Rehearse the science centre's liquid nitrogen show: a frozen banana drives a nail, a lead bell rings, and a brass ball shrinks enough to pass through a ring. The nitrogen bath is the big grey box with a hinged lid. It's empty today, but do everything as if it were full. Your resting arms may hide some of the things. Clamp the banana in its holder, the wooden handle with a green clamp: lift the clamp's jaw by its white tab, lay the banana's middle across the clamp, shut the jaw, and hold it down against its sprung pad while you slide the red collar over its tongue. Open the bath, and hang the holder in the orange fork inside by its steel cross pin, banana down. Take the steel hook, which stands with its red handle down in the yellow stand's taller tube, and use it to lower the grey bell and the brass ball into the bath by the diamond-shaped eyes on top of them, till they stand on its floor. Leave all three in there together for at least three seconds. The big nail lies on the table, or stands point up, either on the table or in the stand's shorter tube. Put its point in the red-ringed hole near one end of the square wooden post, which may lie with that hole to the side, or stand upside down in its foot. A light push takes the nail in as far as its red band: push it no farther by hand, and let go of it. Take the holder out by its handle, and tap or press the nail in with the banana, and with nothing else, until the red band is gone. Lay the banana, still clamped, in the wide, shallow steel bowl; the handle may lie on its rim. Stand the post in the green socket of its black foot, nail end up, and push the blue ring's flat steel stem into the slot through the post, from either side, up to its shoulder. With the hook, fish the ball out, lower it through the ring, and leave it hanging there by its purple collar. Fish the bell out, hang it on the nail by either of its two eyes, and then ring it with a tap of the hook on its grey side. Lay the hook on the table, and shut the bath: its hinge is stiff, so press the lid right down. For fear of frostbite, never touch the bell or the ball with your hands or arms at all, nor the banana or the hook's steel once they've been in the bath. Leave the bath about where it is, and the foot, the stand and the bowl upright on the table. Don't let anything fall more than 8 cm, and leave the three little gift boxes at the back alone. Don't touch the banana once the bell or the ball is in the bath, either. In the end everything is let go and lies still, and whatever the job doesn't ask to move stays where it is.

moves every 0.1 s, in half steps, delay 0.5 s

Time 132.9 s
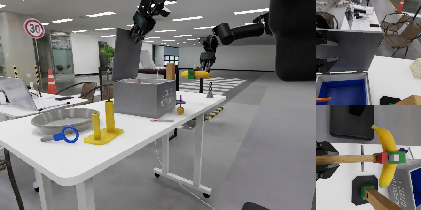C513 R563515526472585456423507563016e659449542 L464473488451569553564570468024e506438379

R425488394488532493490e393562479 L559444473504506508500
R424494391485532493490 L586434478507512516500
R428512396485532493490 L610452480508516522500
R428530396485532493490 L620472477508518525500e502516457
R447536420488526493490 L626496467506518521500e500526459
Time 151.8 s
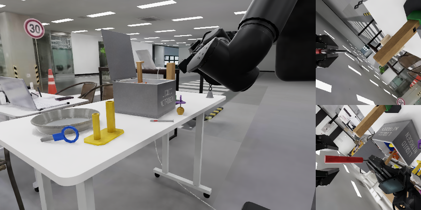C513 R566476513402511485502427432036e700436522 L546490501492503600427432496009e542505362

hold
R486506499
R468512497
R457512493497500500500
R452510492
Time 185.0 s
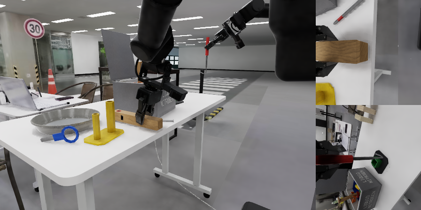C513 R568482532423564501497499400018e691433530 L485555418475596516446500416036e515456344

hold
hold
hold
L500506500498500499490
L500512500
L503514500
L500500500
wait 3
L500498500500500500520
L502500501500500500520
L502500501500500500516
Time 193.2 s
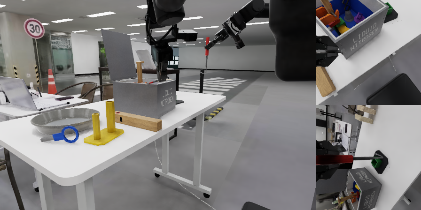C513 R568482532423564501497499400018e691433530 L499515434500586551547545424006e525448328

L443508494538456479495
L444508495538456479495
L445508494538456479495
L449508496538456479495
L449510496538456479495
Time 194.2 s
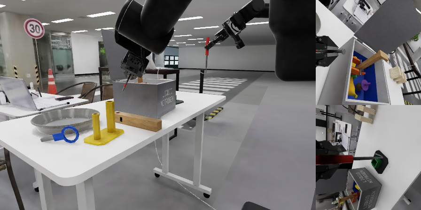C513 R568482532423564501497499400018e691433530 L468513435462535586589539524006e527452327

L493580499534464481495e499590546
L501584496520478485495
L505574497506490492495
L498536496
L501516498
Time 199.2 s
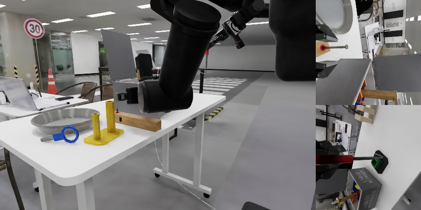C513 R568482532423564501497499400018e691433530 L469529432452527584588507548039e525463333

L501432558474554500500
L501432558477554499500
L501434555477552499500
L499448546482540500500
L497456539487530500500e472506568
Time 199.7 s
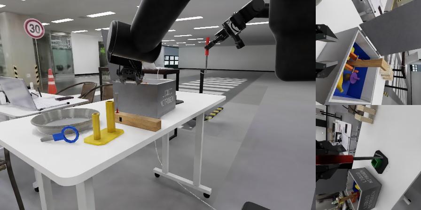C513 R568482532423564501497499400018e691433530 L473517444496548588600507500039e521455335

L496480517493514499500e488510537
L494490511
L497502497
hold
hold
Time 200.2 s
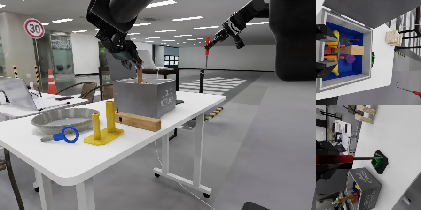C513 R568482532423564501497499400018e691433530 L475504456533564570590501457039e512454350

hold
L505508512
L511516525
L518524535499500502500
L519530534
L520528529
L515526523
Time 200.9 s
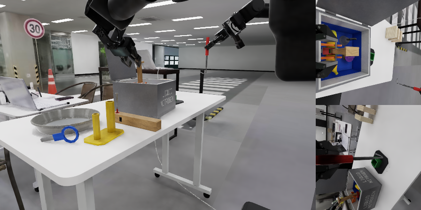C513 R568482532423564501497499400018e691433530 L475504458533564570590501457039e511456354

L507514514
L502506504
hold
hold
L498502499500500500467
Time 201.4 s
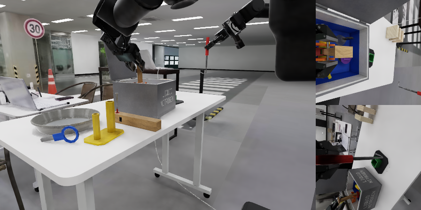C513 R568482532423564501497499400018e691433530 L479509465532564570590501457039e510457357

L498502499500500500467
L500502500500500500478
L500500500500500500491
L500500500500500500491
L500500500500500500491
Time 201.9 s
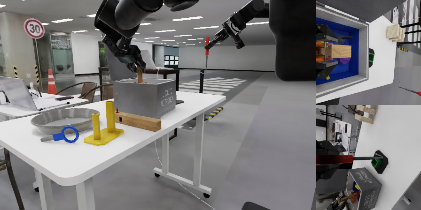C513 R568482532423564501497499400018e691433530 L479510465532564569590501457029e510458358

hold
hold
hold
hold
L502480501
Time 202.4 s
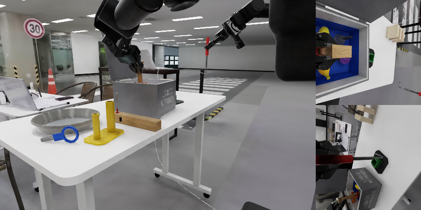C513 R568482532423564501497499400018e691433530 L479510465532564569590501457016e510457359

L503460503
L509458520496500502490
L516466537495500503490
L525478552493502505490
L525486552493502505490
L521458543493502505490
L516430531495502503490
L505386519
L501366508
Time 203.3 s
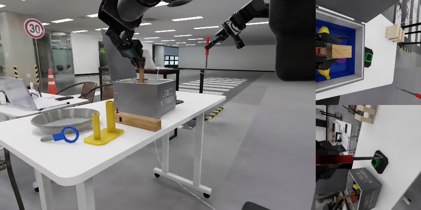C513 R568482532423564501497499400018e691433530 L482504471531568566591500458016e508454361

L486358491505504504490e497460500
L481364476506508505490e498464496
L455398442508514506490
L436428411508520509490
L420472393508522509490
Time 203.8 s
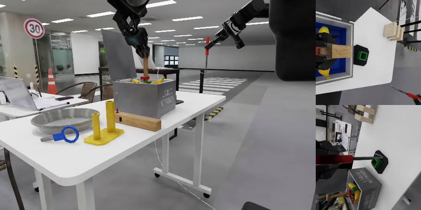C513 R568482532423564501497499400018e691433530 L485487477531572562590499457016e507448367

L421496391508524509490
L421530391506522508490
L428548396505520507490
L443570419505516504490
L456582440505510504490
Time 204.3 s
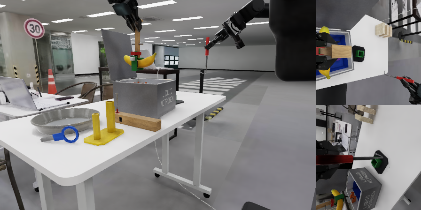C513 R568482532423564501497499400018e691433530 L472465457538571560579508440016e507443363

L477576468502506501490
L489562485
L497532497
L498510499
hold
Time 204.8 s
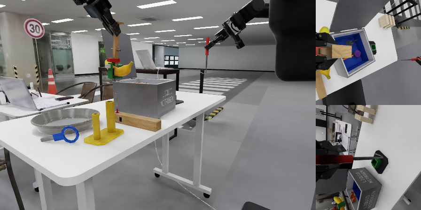C513 R568482532423564501497499400018e691433530 L458480436543571556568515428016e507448363

hold
hold
hold
L500504500
L500510500
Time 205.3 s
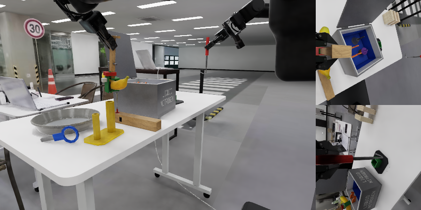C513 R568482532423564501497499400018e691433530 L457486435544571556568515428016e507452366

L500514500
L500516500502500501490
L501516498
L501516498
L501516498
L501516498
L498516499
L500520497
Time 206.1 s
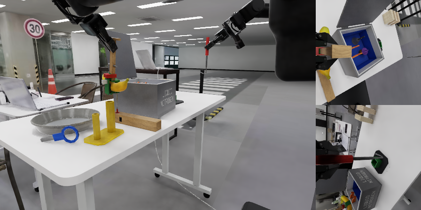C513 R568482532423564501497499400018e691433530 L458489436543570556568516428016e507453366

L501522498e499496504
L500522497e499496504
L498522493
L499520494
L501522496
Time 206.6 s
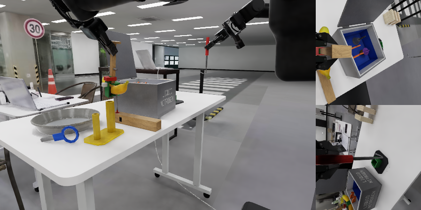C513 R568482532423564501497499400018e691433530 L458492436543570557568517428016e507454366

L501522496
L500500500500500500490
L500500500
hold
hold
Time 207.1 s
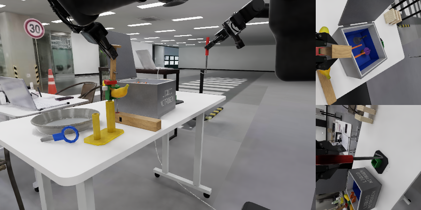C513 R568482532423564501497499400018e691433530 L457495436543570557567518428016e507454367

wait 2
L500476497
L500452497499500502490
L489482491490510525490
L480530483480518546490
L477556481476520551490
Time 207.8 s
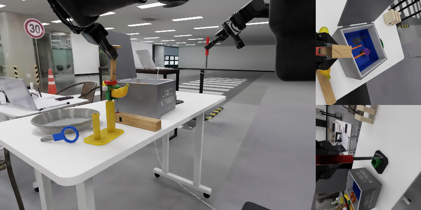C513 R568482532423564501497499400018e691433530 L457495436543570557568517428016e507453367

L478558479475520549490
L478560479474520551490
L480560481474520551490
L481560479475520549490
L483560480475522549490
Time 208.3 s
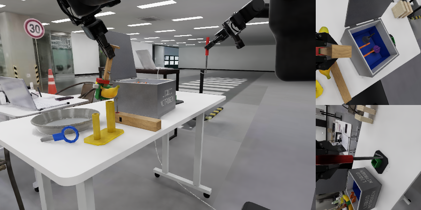C513 R568482532423564501497499400018e691433530 L453500432524588541553524418016e507450363

L483560480475522549490
L483562483475520549490
L486566483472520550490
L488568483473522548490
L491578485478520542490
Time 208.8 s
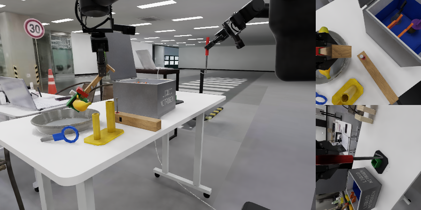C513 R568482532423564501497499400018e691433530 L446516426483597516526520406016e509450357

L494588482479514535490
L503584490488508518490
L508572499495506506490
L500548497
L501536498e504524508
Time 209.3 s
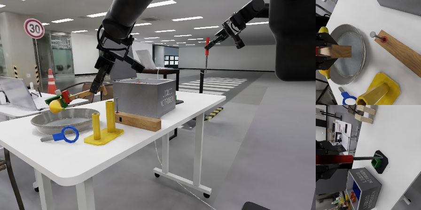C513 R568482532423564501497499400018e691433530 L439530422446584503505506400016e510453353

L500518500e503518503
L502508501
hold
hold
hold
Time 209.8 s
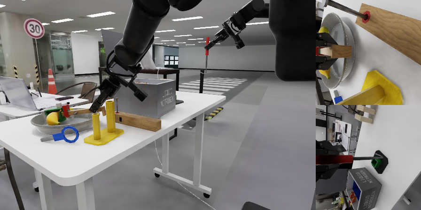C513 R568482532423564501497499400018e691433530 L439545420438578500500500400016e511459355

L500500500501500498525
L500500500500500500525
L500500500500500500520
L501502498500500500505
hold
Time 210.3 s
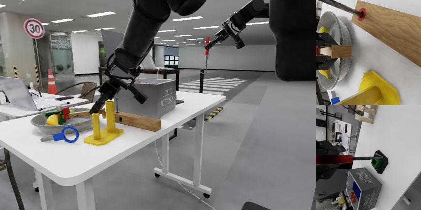C513 R568482532423564501497499400018e691433530 L439546420438579500500500400016e511461356

hold
hold
L504482501
L508464499
L507438504
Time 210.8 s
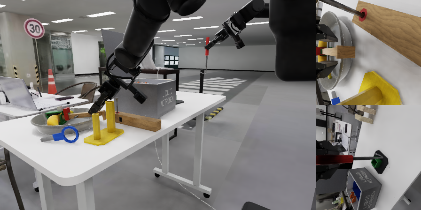C513 R568482532423564501497499400018e691433530 L439546420438579500500500400040e511460355

L507422504
L521410509499510489500
L537406512494520476500
L546432517493530468500
L556468520492536462500
L561504514488536459500
L561520517488536459500
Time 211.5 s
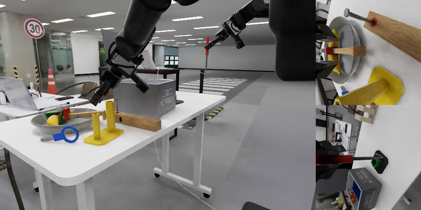C513 R568482532423564501497499400018e691433530 L444533420442582500497498400040e511456352

L559552513488534461500
L558574512488532461500
L546574504489526470500e490534578
L529560503491518480500e497534563
L515532504496506489500
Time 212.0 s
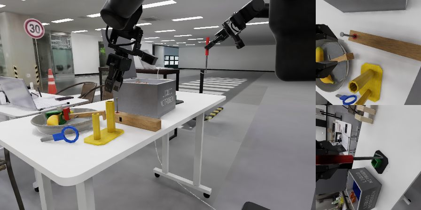C513 R568482532423564501497499400018e691433530 L462529425480598505462497408040e509451359

L505508504
hold
hold
hold
L496518502502500501515
